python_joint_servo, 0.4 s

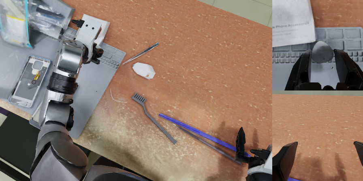R joints 1 -9 -23 -23 5 36 37, 297 -205 89, 90 27 -35, 27 -96 -4, 81. L joints -29 39 15 9 -3 74 -32, 319 312 39, 54 1 -84, 2 -100 0, 31. Camera 65 27 731, 27 15 -95, 49 -87 0
right.servo_j([0.015, -0.156, -0.400, -0.399, 0.091, 0.637, 0.641])
right.gripper.move(0.081)
left.servo_j([-0.513, 0.674, 0.268, 0.158, -0.049, 1.290, -0.553])
left.gripper.move(0.031)

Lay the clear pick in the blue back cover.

left.servo_j([-0.474, 0.726, 0.293, 0.063, -0.071, 1.359, -0.595])
left.gripper.move(0.024)
